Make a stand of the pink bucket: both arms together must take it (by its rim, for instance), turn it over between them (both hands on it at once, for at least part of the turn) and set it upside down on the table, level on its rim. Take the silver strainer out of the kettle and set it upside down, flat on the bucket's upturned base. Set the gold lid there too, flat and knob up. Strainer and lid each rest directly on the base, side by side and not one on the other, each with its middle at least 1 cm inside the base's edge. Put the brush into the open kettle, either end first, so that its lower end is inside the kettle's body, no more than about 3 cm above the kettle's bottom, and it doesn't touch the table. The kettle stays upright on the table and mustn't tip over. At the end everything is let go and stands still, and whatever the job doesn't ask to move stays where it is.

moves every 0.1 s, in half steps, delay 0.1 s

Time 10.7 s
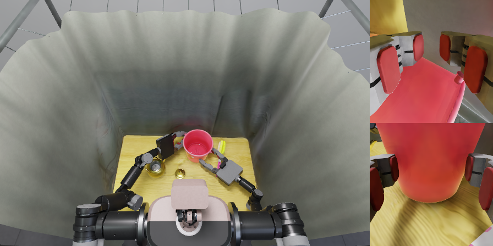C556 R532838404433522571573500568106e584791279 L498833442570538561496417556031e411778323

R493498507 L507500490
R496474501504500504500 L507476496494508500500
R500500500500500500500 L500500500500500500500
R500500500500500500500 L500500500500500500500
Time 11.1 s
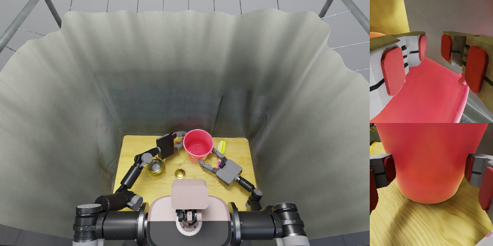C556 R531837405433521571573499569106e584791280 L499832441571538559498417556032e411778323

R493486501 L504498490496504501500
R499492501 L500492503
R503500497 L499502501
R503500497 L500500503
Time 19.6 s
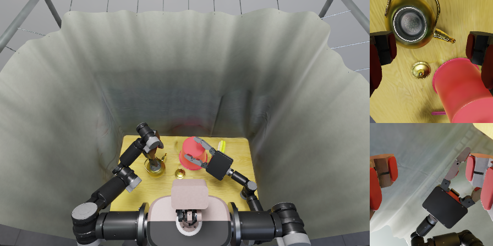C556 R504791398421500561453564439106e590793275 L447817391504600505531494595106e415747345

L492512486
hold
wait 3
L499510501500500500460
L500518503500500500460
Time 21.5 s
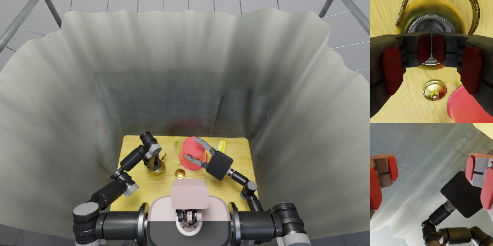C556 R504791398421500561453564439106e590793275 L444837387501600500529499596012e410757342

L499514499
L499508499500500500533e490498504
L500502500500500500533e491494506
L499500501500500500519
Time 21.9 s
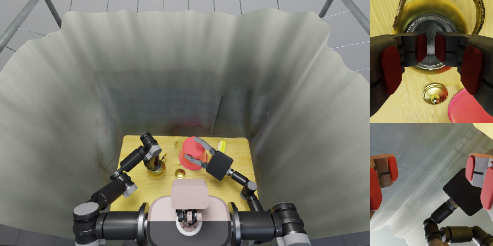C556 R504791398421500561453564439106e590793275 L444839387500600500529500596024e409758342

L500500500500500500511
L500500500500500500512
L500500500500500500512
L500482500500500500512
L500464500500500500512
L500442503500500500512
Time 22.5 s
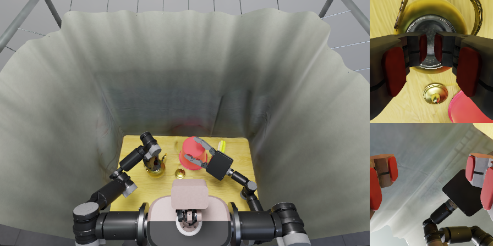C556 R504791398421500561453564439106e590793275 L443837387500600500529500596026e409757343

L501424501500500500512
L534426515513500493512
L565436526524498485512
L573442526527498482512
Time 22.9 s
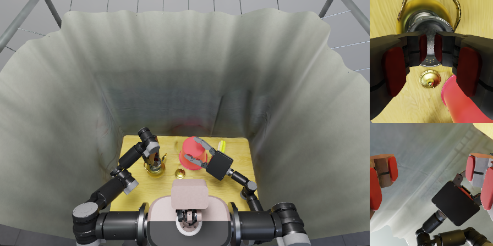C556 R504791398421500561453564439106e590793275 L448822389504600506528493596026e411752344

L572444525527498482512
L572444525527498482512e504508496
L570442526526498483512e504504499
L568442529523500483512
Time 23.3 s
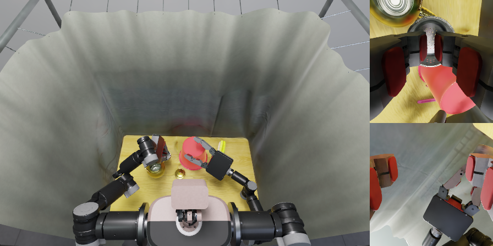C556 R504791398421500561453564439106e590793275 L464809395517595527523470592026e413755342

L569442531523502480512
L568442529521504482512
L570442529521506482512
L570440526521504482512
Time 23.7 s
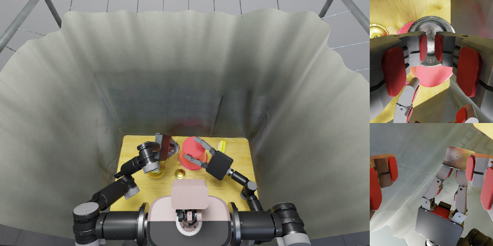C556 R504791398421500561453564439106e590793275 L479796401530586542520451585026e415756342

L569442525520502483512e526510486
L539468512510502490512e521508488
L510494499501500499512
L500500500500500500512
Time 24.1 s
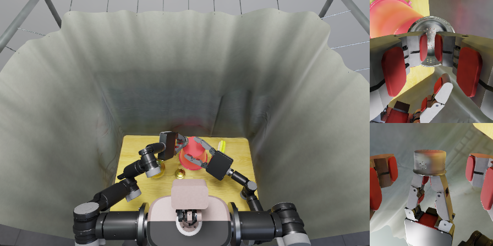C556 R504791398421500561453564439106e590793275 L490787405539577551516440578026e418757340

L500500500500500500512
L500502500500500500512
L500500500500500500512
L499500501500500500512
L500500500500500500512
L501500499500500500512
L500500500500500500512
L500500500500500500512
R490500507500500500496 L500500500500500500512
R481500515 L500500500500500500512
R479500518 L500500500500500500512
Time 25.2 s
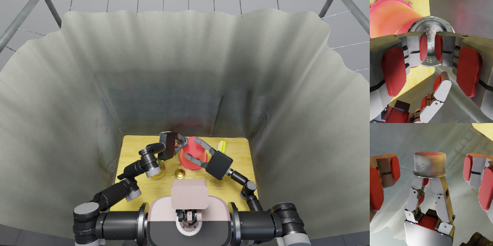C556 R504792399421501561453564439100e590793276 L490787405539577551516440579026e418757340

R480500520 L500500500500500500512
R480500520 L500500500500500500512
R484500513 L500500500500500500512
R484498513500500500493 L500500500500500500512
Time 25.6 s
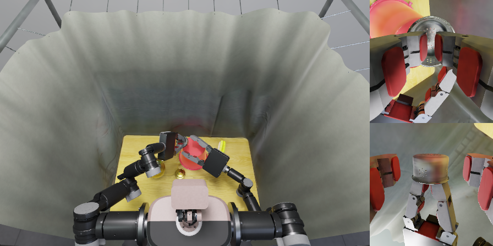C556 R499793403421501561453563439100e587792280 L490787405539577551516440579026e418757340

R480500517500500500493 L500500500500500500512
R477498517 L500500500500500500512
R481498513 L500500500500500500512
R481498513500500500492 L500500500500500500512
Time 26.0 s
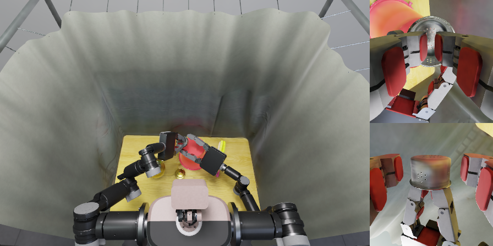C556 R495793406421501561453563439093e585792284 L490787405539577551516440579026e418757340

R481500515500500500492 L500500500500500500512
R489498508500500500479e504500513 L500500500500500500512
R496498501500500500476e510502504 L500500500500500500512
L500500500500500500512
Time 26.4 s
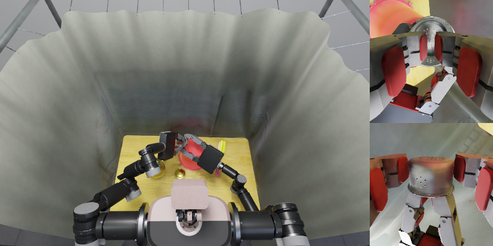C556 R492792409421501562452563439063e583792286 L491787405539577551516440578026e418757340

L499500501500500500512
L500500500500500500512
L500500500500500500512
L500500500500500500490
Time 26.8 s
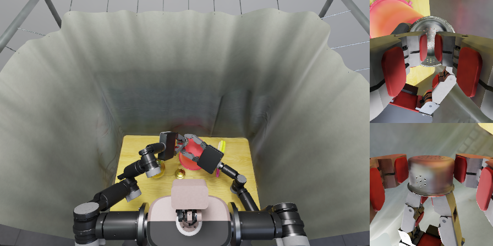C556 R492792409421501562452563439062e584792286 L491787405539577550516440579026e419757340

L500500500500500500490
L500500500500500500495
hold
hold
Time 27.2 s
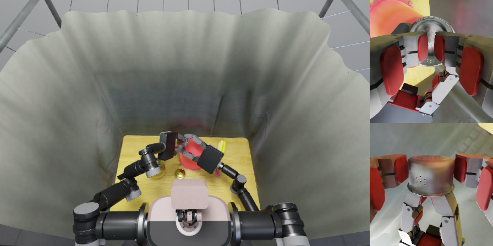C556 R492792409421501562452563439062e584792286 L491787405539577550516440579021e419757340

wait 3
R501484501 L494470491
R501466501 L487442484
R499460499 L489430483501500499540
R499462499 L489428483501500499540
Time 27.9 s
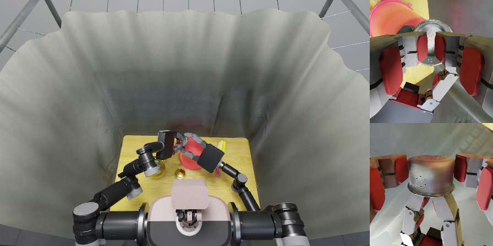C556 R492788409421500562453563439062e585792287 L489782403538577551517441579021e420754341

R500478500 L494460491500500500540
R500494500 L499488499500500500540
L500500500500500500528
L500500500500500500511
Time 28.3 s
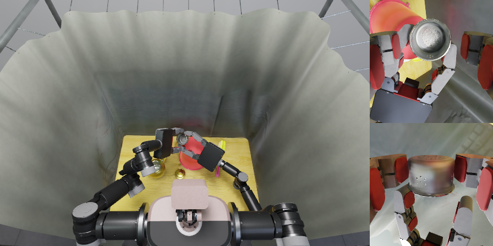C556 R492783409421500561453564439062e588792288 L487772401538577551516440578096e423748343

hold
hold
hold
R500500500524500482500
R500500500549500464500
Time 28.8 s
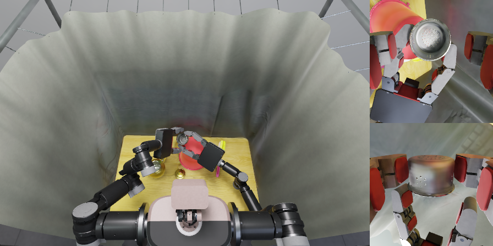C556 R492783409421500561455568442062e588792288 L487772401538577551516440578106e423748343

R500500500553500460500
R501500501553500460500
R511502503541500468500
R520506506530500476500
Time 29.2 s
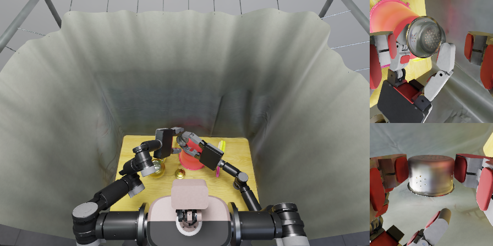C556 R492784409421500561480594473062e587792288 L487773401538577551516440578106e423748343

R523510506526500478500
R523510506526502478500
R523508506529502478500
R521508504527500479500
